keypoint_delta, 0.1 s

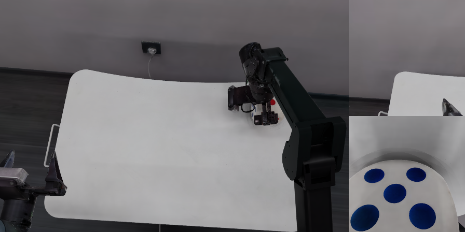R 279 847 386, 36 93 -1, 5 0 100, 87. L -301 668 184, 3 10 99, 100 -2 -3, 88. Camera 899, 1 92 39, 100 -1 0

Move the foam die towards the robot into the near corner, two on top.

R502502496502494489501502498 L500500500
